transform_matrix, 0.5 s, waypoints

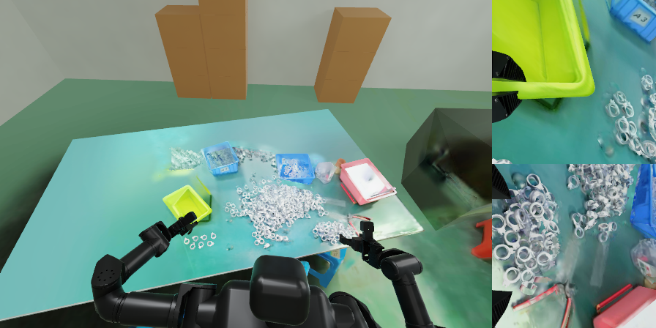R 406 -436 127, 67 6 -74, 9 -100 0, 94. L 461 416 66, 63 -26 -74, -68 -64 -35, 8. Camera -60 77 1196, 66 4 -75, 6 -100 0
right matrix: 0.740 0.088 0.667 0.406 0.064 -0.996 0.060 -0.436 0.670 -0.002 -0.743 0.127; gripper: 0.094
left matrix: 0.381 -0.681 0.625 0.461 -0.723 -0.641 -0.257 0.416 0.576 -0.354 -0.737 0.066; gripper: 0.008

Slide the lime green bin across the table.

right matrix: 0.741 0.084 0.667 0.406 0.062 -0.996 0.056 -0.436 0.669 0.000 -0.743 0.126
left matrix: 0.400 -0.661 0.635 0.463 -0.714 -0.659 -0.235 0.414 0.574 -0.359 -0.736 0.067; gripper: 0.048
